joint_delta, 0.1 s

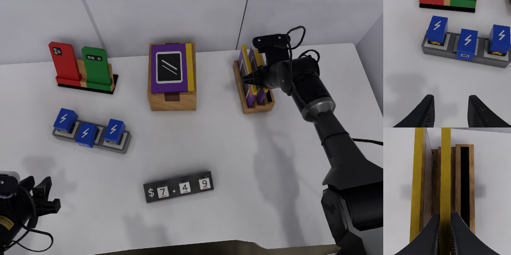R joints 6 111 -95 -3 47 3, 503 -248 122, 50 3 -87, 7 -100 0, 8. L joints -9 47 -35 3 36 -6, 250 277 167, 71 -8 -70, -11 -99 0, 29. Camera 100 -34 799, 37 -3 -93, -7 -100 0

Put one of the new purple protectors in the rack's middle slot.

R500509493499508506492 L500500500500500500501
